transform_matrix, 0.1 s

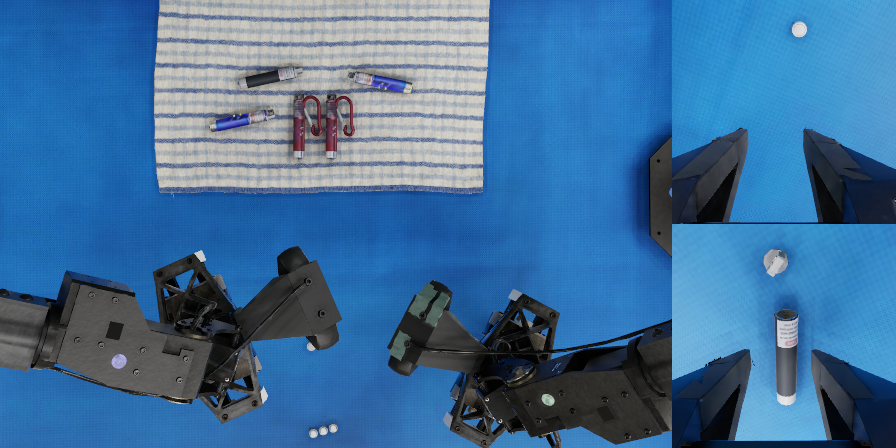R -168 -183 29, 1 -1 -100, 87 -49 1, 31. L -123 99 80, 1 2 -100, -92 -39 -2, 29. Camera -20 -14 860, 0 -1 -100, -2 -100 1
right matrix: 0.485 0.874 0.012 -0.168 0.874 -0.485 -0.005 -0.183 0.001 0.013 -1.000 0.029; gripper: 0.031
left matrix: 0.394 -0.919 0.011 -0.123 -0.919 -0.394 0.019 0.099 -0.013 -0.018 -1.000 0.080; gripper: 0.029

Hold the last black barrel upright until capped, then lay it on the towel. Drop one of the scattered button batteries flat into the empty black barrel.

right matrix: 0.486 0.874 0.018 -0.168 0.874 -0.486 -0.010 -0.185 0.000 0.020 -1.000 0.012; gripper: 0.032
left matrix: 0.534 -0.846 0.008 -0.122 -0.846 -0.534 0.014 0.068 -0.007 -0.015 -1.000 0.054
